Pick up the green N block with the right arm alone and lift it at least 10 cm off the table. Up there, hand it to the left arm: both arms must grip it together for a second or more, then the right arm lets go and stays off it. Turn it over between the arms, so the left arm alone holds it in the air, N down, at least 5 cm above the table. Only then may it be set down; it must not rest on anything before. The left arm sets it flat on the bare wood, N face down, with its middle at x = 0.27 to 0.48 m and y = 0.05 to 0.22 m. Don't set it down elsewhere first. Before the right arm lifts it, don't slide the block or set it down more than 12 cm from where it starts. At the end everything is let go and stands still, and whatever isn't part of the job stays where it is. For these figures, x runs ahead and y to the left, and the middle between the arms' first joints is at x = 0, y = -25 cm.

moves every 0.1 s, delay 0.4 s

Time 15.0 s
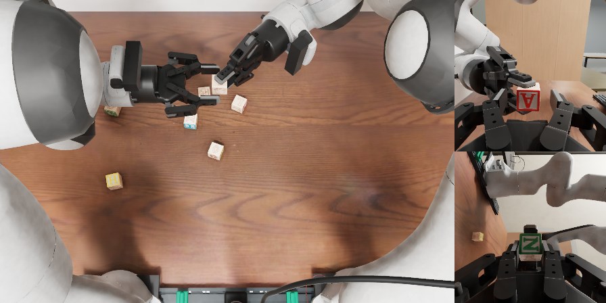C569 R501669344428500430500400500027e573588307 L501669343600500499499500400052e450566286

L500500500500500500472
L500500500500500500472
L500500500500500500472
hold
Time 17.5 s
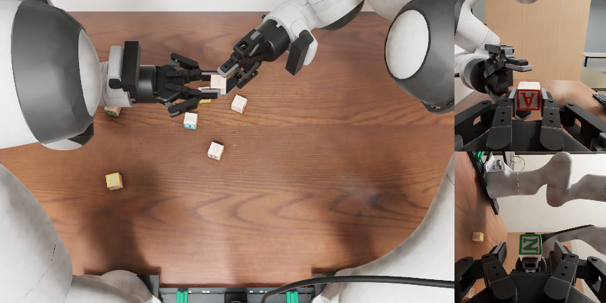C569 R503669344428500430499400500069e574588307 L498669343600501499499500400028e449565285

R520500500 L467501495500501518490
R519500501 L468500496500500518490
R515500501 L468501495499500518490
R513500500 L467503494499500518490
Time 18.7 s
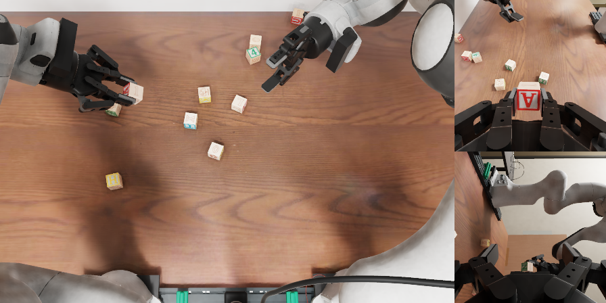C569 R523668346428499431500400501085e581588307 L456671340574567499498500400028e438554252

L469514495500500518490
L470516494500500518490
L471518495500500518490
L474520496500499518490
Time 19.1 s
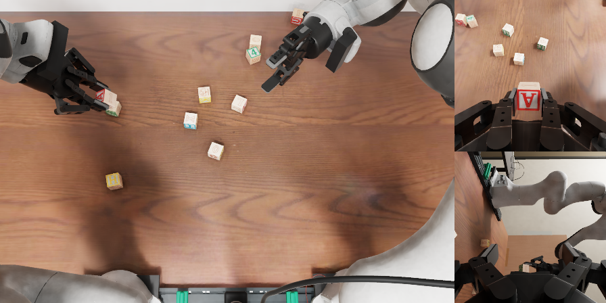C569 R523668346428499431500400501085e581588307 L442675339554584499498500400028e437553246

L476525495500499518490
L477527497500500518490
L481530497500500517490
L483531498500499516490
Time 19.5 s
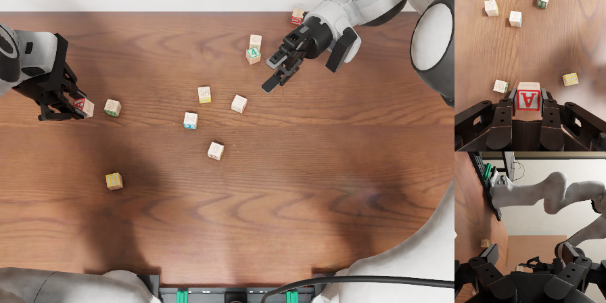C569 R524668345428499430500400501085e581588307 L429682337531595499498500400028e438553245

L489531499500499510490
L492531499500500504490
L494528500
L495526501
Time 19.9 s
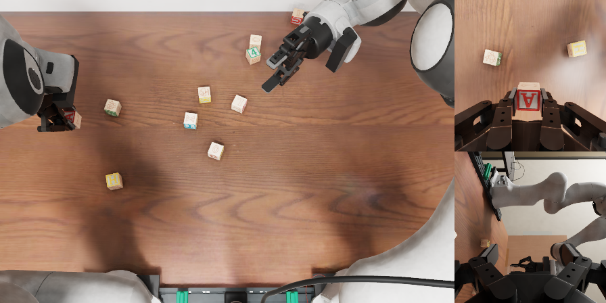C569 R524668345428499430500400501085e581588307 L420693336506600500498500400028e440553252

L498523502
L500519502
L500512501
L499509501
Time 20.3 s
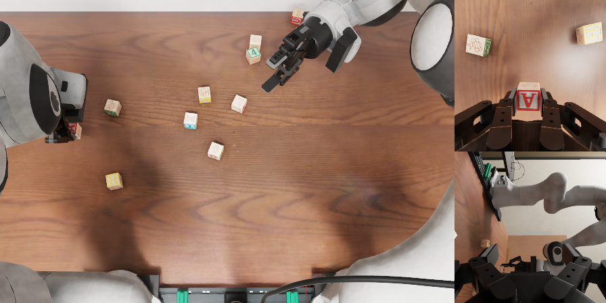C569 R524668345428500430500400501085e581588307 L417705335500600499499499400028e440556264

L499508501
L500510501
L500507501
L500505501
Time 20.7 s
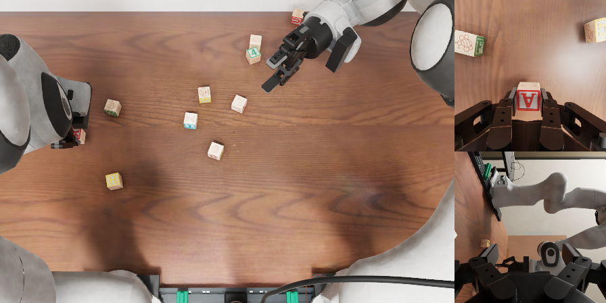C569 R524668345428500430500400501085e581588307 L416712335500600499498499400028e441559273

L500505501
L500507501
L500507501
L499506501
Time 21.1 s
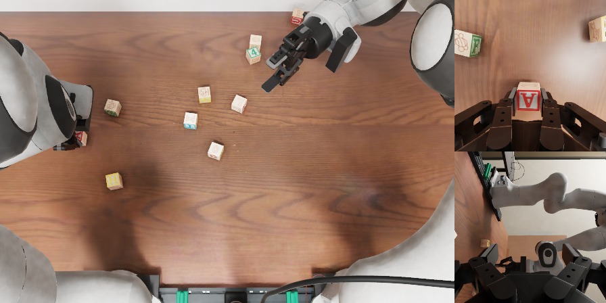C569 R524668345428500430500400501085e581588307 L416715335500600499498499400028e441560276

L499503501
hold
hold
hold
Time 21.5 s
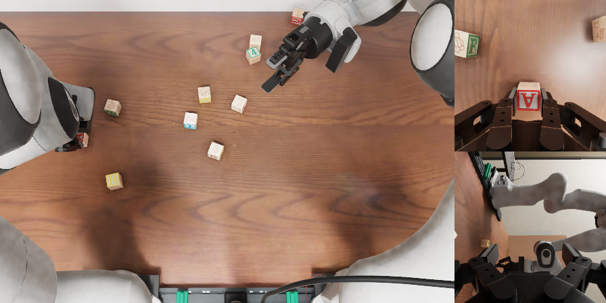C569 R524668345428500430500400501085e581588307 L416718335500600499498499400028e441561278

hold
L501503500
L501506500
L500508500
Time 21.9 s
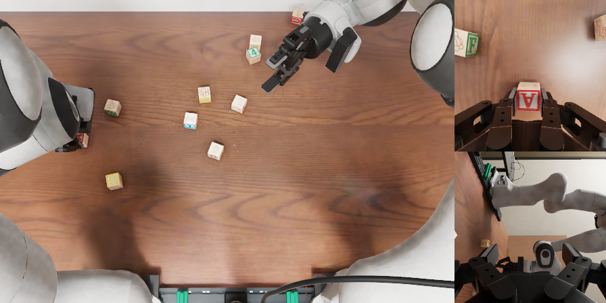C569 R524668345428500430500400501085e581588307 L416718335500600500498500400028e441562279

L499508501
L500500500
L500500500
hold
hold
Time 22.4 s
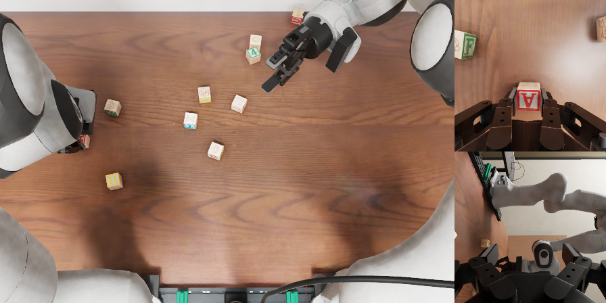C569 R524668345428500430500400501085e581588307 L417720335500600500499500400028e441563281

hold
L500500500500500500540
L500500500500500500540
L500500500500500500540
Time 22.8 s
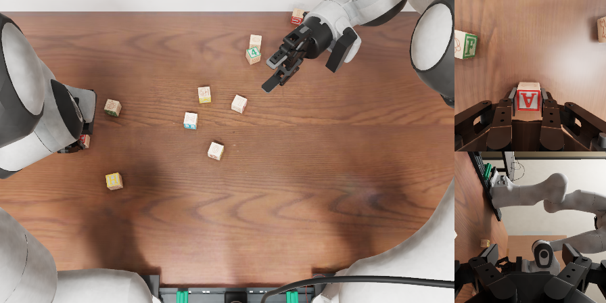C569 R524668345428500430500400501085e581588307 L417720336500600500498500400028e440563281

L500500500500500500540
L500489500500500500540
L500478500500500500533
L500460499500500500525
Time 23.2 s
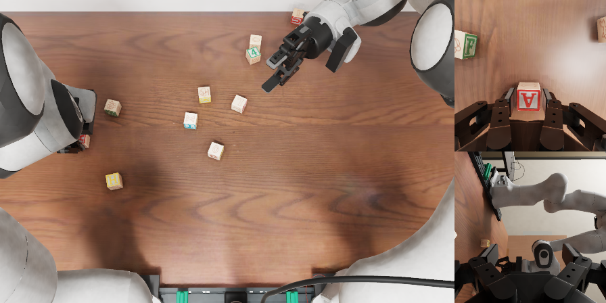C569 R524668345428500430500400501085e581588307 L417720335500600500499500400040e441563280

L500452498500500500516
L500456498500500500508
L501464498
L501479498
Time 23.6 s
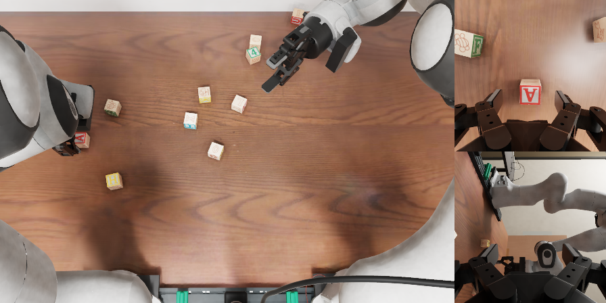C569 R524668345428500430500400501085e581588307 L417714336500600500498500400073e441560275

L500486499
L499494499
hold
hold
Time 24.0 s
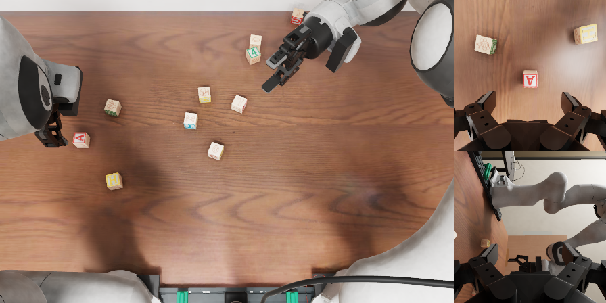C569 R524668345428500430500400501085e581588307 L417697336500600500498500400085e440554257

hold
hold
hold
hold
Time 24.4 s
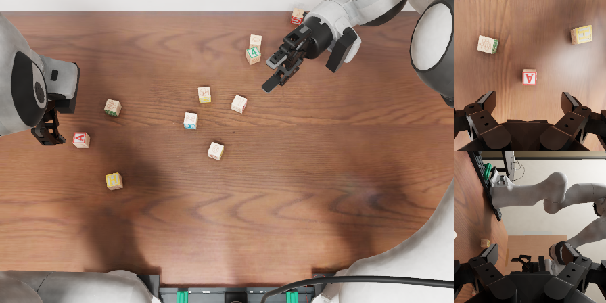C569 R524668345428500430500400501085e581588307 L416695335500600500498500400085e439554253

hold
hold
hold
hold
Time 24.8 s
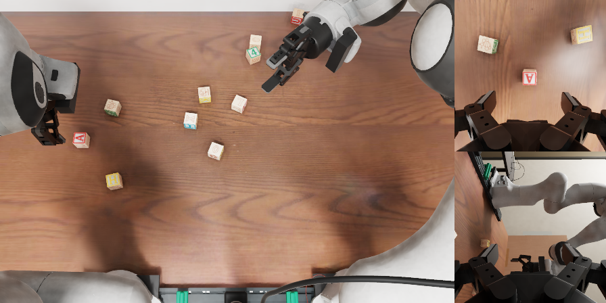C569 R524668345428500430500400501085e581588307 L417695335500600500498500400085e439554253

hold
hold
hold
hold
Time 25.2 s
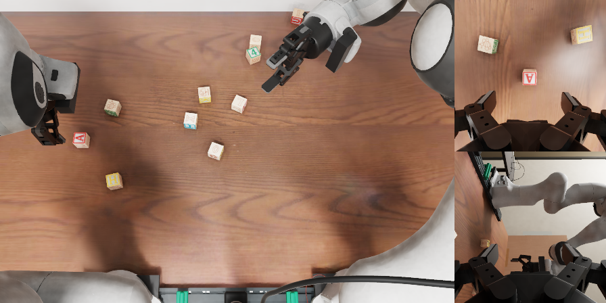C569 R524668345428500430500400501085e581588307 L417695335500600500498500400085e439554253

done
